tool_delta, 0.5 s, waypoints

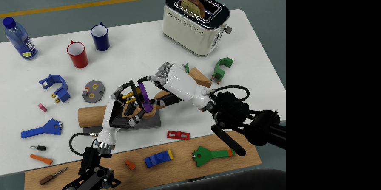R 6 587 316, -92 20 -33, -33 -84 42, 65, tips -59 113 179, -61 194 192, -64 126 142, -82 132 131, -102 138 120. L -15 601 302, 74 -65 17, -30 -10 95, 80, tips 18 105 182, 16 216 187, 28 136 142, 50 141 136, 71 145 129. Camera 867, 0 89 46, 100 0 0

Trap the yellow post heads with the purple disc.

R498496501499500493456t500500500 L502500499500500500457t500499500i500500500m500500500r500500500
